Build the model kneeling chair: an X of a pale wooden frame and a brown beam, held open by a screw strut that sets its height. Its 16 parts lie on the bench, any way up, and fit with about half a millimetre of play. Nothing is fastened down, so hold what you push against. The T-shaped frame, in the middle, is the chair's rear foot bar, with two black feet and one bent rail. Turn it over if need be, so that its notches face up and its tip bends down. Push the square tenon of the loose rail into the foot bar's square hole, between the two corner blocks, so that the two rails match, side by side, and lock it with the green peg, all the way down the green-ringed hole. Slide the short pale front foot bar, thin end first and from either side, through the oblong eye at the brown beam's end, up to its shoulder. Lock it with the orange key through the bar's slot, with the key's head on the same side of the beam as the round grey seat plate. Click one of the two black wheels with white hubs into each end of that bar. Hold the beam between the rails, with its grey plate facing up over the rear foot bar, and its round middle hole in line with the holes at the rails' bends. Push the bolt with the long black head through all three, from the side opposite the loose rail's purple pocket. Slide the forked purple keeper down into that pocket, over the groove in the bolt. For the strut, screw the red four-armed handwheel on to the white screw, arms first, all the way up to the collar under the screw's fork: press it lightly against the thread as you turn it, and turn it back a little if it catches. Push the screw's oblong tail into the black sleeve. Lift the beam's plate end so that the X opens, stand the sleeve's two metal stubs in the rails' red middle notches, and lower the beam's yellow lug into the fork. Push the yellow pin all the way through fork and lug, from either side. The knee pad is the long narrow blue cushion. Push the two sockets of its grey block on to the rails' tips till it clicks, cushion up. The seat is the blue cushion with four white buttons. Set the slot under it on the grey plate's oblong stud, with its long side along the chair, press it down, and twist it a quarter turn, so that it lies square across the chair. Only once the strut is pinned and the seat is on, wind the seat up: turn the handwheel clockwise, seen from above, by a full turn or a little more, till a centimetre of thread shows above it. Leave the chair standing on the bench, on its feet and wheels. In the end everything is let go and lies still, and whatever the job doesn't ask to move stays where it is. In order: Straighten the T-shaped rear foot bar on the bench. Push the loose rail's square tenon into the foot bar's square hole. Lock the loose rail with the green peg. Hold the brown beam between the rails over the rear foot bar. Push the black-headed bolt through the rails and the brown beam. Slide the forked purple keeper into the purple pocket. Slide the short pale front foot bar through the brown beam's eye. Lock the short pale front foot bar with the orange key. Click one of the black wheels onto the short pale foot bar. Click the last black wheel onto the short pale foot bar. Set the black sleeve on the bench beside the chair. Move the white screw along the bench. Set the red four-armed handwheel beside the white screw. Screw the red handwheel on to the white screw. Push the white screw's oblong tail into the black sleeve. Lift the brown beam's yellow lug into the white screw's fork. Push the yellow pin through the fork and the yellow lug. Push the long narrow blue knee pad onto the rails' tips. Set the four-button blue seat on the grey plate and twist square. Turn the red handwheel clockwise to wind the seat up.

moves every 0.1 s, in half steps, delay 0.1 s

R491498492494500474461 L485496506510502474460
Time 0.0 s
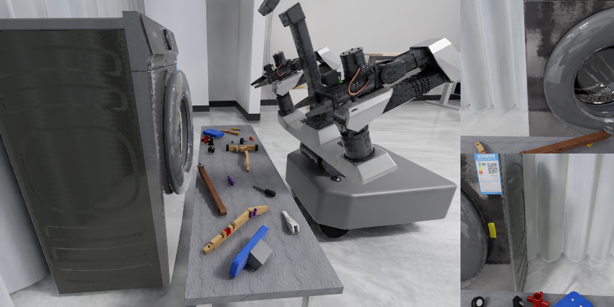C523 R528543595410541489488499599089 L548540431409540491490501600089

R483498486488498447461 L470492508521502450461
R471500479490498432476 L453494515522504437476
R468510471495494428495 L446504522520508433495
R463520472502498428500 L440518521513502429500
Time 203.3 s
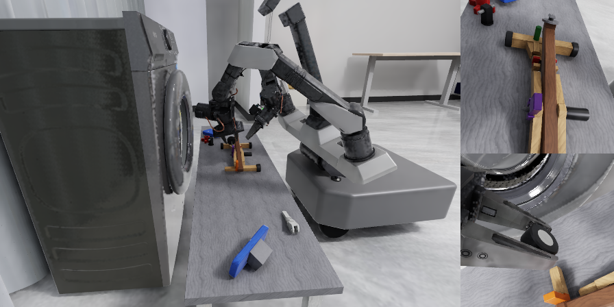C523 R516586490435574481511534594033 L497588495512582556596476515033

R530600476565480511500 L471556490469444485490
R532590488564478513500 L468552491474440490490
R532584495562478512500 L466550490474438492490
R523554499535486506500 L469546489478438494490
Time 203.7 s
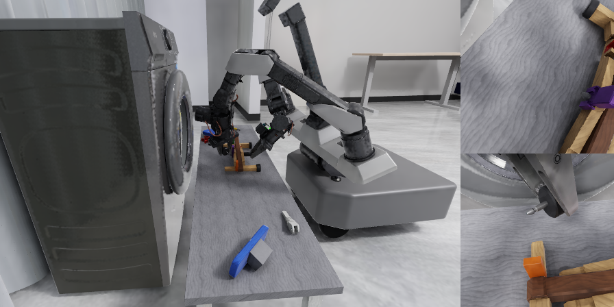C523 R520602488429570505497489599033 L491599492499592539575475561033

R514528496512494500500 L472546489480438495490
R504504498 L470542488482436499490
R498498495 L469538489485436503490
L470534488490436506490
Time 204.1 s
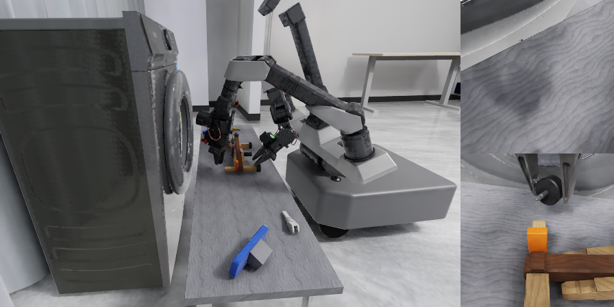C523 R522606488429570507494483598033 L486606489487596524542483589033

L470532488491436508490
L485526489493446508490
L501522494496456507490
L506514497496478502490
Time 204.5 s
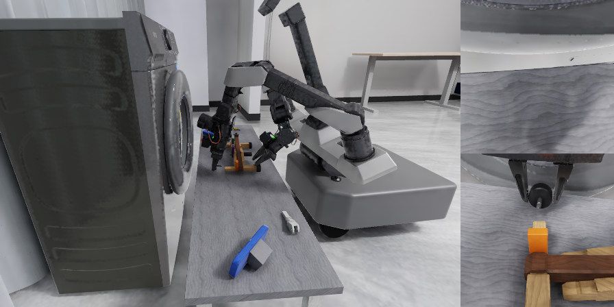C523 R522606488429570507494484598033 L481611486473596508495490599033

L503506502
hold
hold
hold
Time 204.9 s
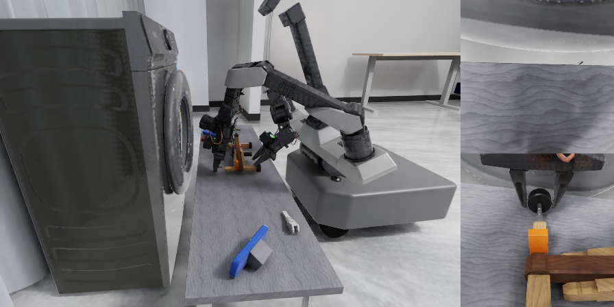C523 R522606488429570507494484598033 L481612487473596507493491599033

hold
R487512502
R478522502
R475528507500504500500
R477526508
R485522506
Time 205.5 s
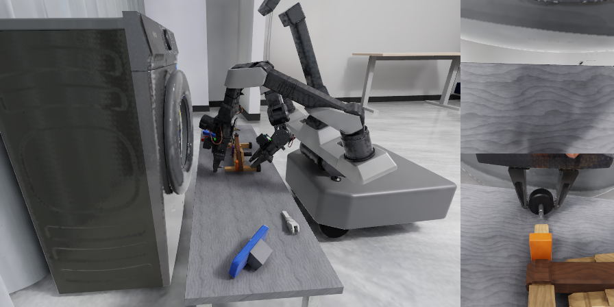C523 R518608488428569507494484599033 L481612487473596507493491599033

R488516505
R489514503
R490516506
R490516506
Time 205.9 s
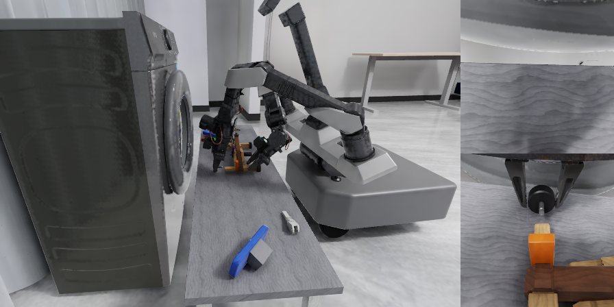C523 R515611487428569507495485599033 L481612487473596507494491599033

R490516506
R493514505
R497510505
R500506504
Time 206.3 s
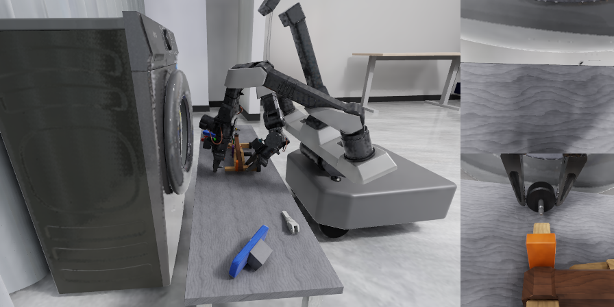C523 R514613488428569507495484599033 L481612487473596507494491599033

R500504504
R500504504
R501502503
hold
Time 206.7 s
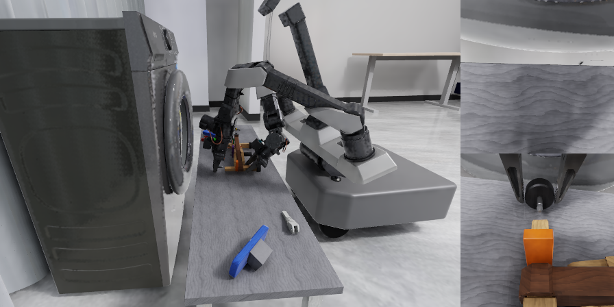C523 R514613488428570507495484599033 L481612487473596507494491599033

R500500500500500500467
R500500500500500500467
R500500500500500500482
R500500500500500500482
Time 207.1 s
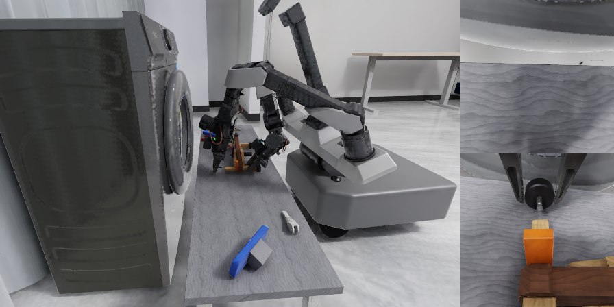C523 R514613488429570507495484599019 L481612487473596507494491599033

R500500500500500500482
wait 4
R499490497491500500490
R498478495481500501490
R499482497487500499490
R498488499
R499494497
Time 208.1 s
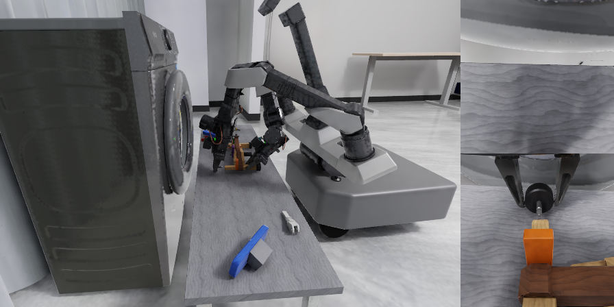C523 R514612488429570502495492599019 L481612487473596507494491599033

R499496497
hold
L499502502501502498490
L500506504500504496490
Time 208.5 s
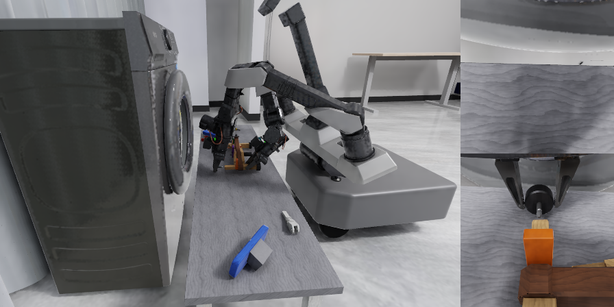C523 R514611488429570502495491599019 L481612487473596507494491599033

L504504505
L508502502
L506500501
L504500500
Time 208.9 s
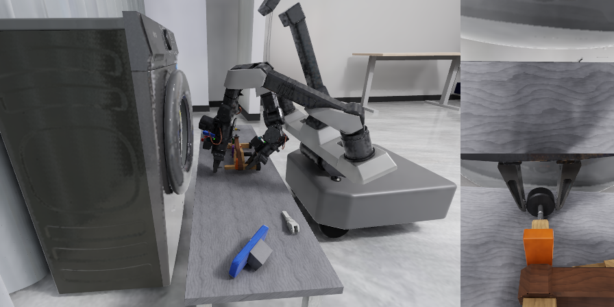C523 R514611488429570502495491599019 L482613487475597507495491600033

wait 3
L499498502
L503496502
L510498503
L512498502
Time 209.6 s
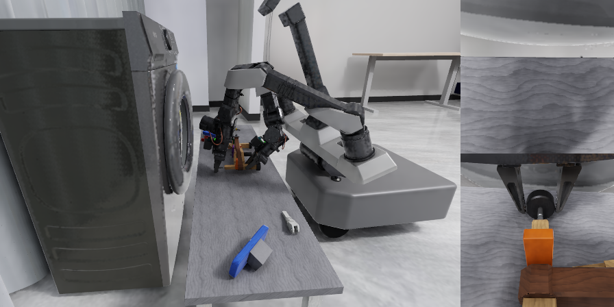C523 R514611488429570502495491599019 L483613487475597507495491600033

L513498501
L507498499
hold
hold
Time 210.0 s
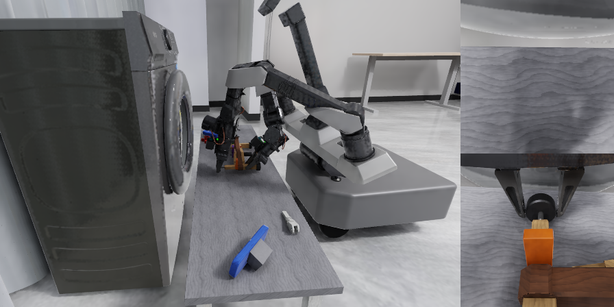C523 R514611488429570502495491599019 L485613487475597508496491600033

hold
L504498500
L512498500
L516498500
L516500500499500502490
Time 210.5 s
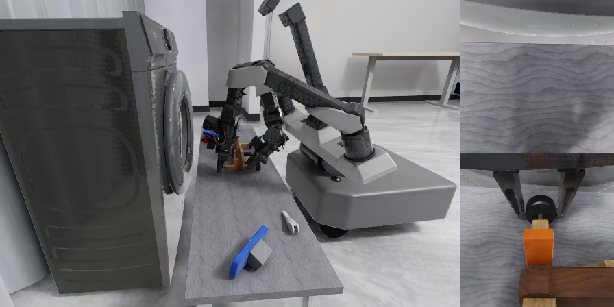C523 R514611488429570502495491599019 L486613488475597508495491599033

L511500501
L513500501
L515500502
L513500501
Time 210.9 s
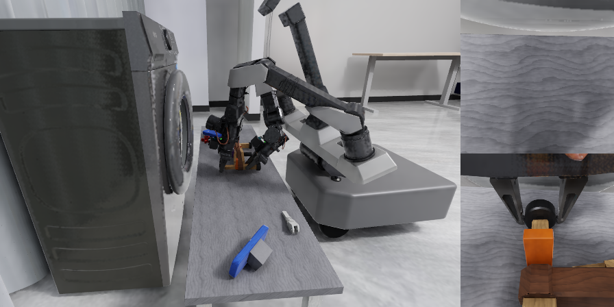C523 R514611488429570502495491599019 L489613487474596507495491600033

L506500501
L504500500
L503500502
L503500502
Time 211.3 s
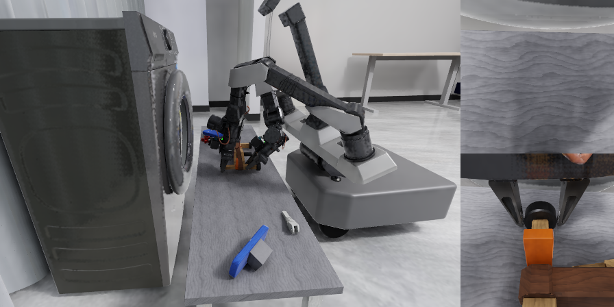C523 R514611488429570502494491599019 L489613487474596507495491600033

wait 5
L502500501500500500520
L502500501500500500520
L502500501500500500515
L498500495
